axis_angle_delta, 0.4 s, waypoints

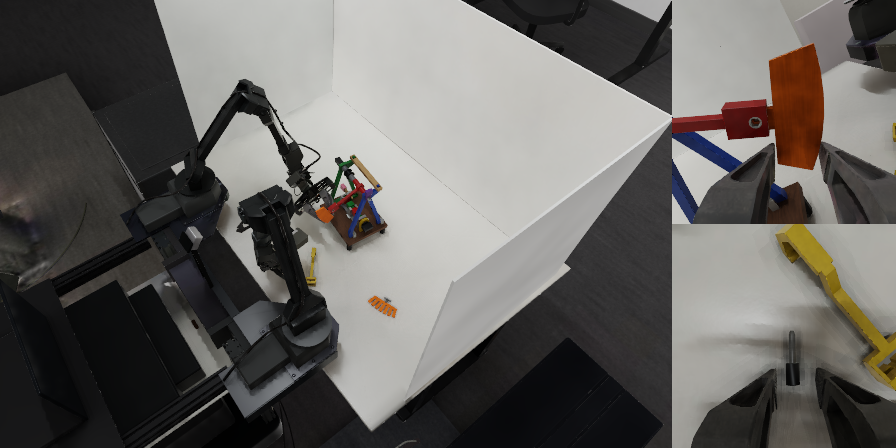R 96 -60 15, 39 6 -92, 13 -99 0, 27. L 256 -31 132, -14 -99 0, -85 13 -51, 30. Camera -222 -696 1231, 36 46 -81, 79 -61 0

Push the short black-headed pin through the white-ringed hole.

right position: 0.1 0.3 0.1; rotation: 0.05 -0.28 -0.96 0.3; gripper: 2.4
left position: 0.0 0.0 0.0; gripper: 0.0
